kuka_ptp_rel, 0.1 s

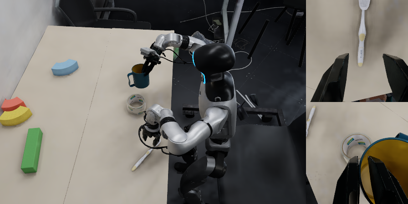R joints -30 -76 -7 -6 52 49 60, 303 -171 161, 42 74 -52, 83 -54 -11, 12. L joints -106 68 -95 -33 -3 42 -75, 247 146 83, 10 18 -98, -83 56 2, 43. Camera 180 746 1094, 6 -63 -78, -100 -9 0

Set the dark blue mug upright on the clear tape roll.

R: PTP_REL {A1 -0.83, A2 -0.16, A3 1.08, A4 -0.32, A5 -0.73, A6 -0.31, A7 0.18}
R: GRIP(0.0)
L: GRIP(42.5)
